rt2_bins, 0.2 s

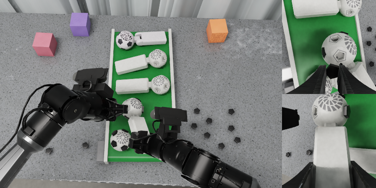R 199 7 158, 44 51 -74, 12 -85 -51, 44. L 264 81 180, 30 -43 -85, -14 -90 41, 18. Camera -1 0 850, 42 2 -91, 3 -100 -1

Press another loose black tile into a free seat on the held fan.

0 128 128 127 129 128 128 255 129 126 124 129 130 127 221
